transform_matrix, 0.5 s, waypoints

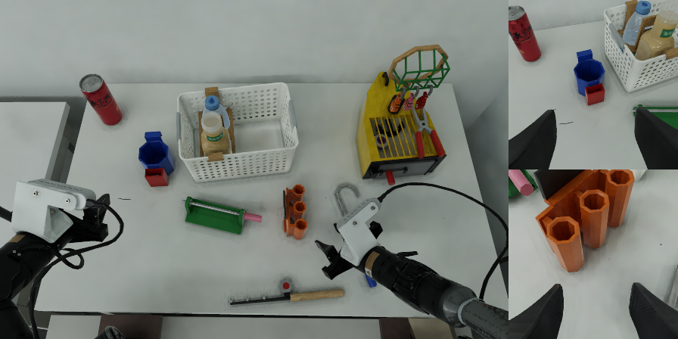R 234 -121 67, 55 47 -69, 65 -76 1, 47. L 237 310 269, 80 -16 -57, -21 -98 -1, 56. Camera 3 14 854, 44 3 -90, 2 -100 -3
right matrix: 0.517 0.652 0.554 0.234 0.450 -0.758 0.472 -0.121 0.728 0.006 -0.686 0.067; gripper: 0.047
left matrix: 0.558 -0.207 0.804 0.237 -0.130 -0.978 -0.162 0.310 0.820 -0.014 -0.572 0.269; gripper: 0.056

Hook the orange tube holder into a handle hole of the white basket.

right matrix: 0.448 0.723 0.526 0.231 0.466 -0.691 0.552 -0.096 0.763 -0.002 -0.647 0.074; gripper: 0.046
left matrix: 0.559 -0.207 0.803 0.237 -0.127 -0.978 -0.164 0.310 0.820 -0.011 -0.573 0.268
